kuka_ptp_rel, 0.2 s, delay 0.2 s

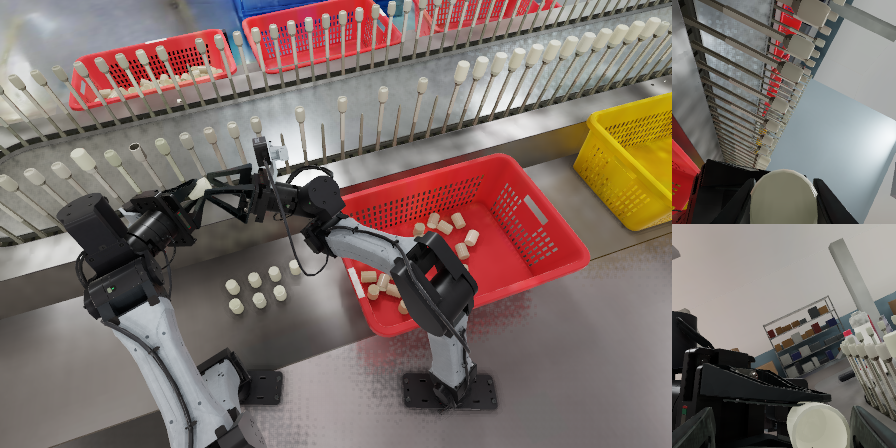R joints 47 111 79 66 -43 51, 268 223 390, -9 91 41, 87 27 -41, 65. L joints 35 50 67 -40 51 -96, 267 262 376, 92 -31 -24, 34 32 88, 28. Camera -116 -4 874, 54 3 -84, 2 -100 -2

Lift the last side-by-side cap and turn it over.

R: PTP_REL {A1 0.12, A2 0.10, A3 -0.14, A4 0.49, A5 0.12, A6 0.37}
R: GRIP(65.8)
L: PTP_REL {A1 0.04, A2 -0.31, A3 -0.15, A4 0.05, A5 -0.16, A6 -0.22}
L: GRIP(23.3)
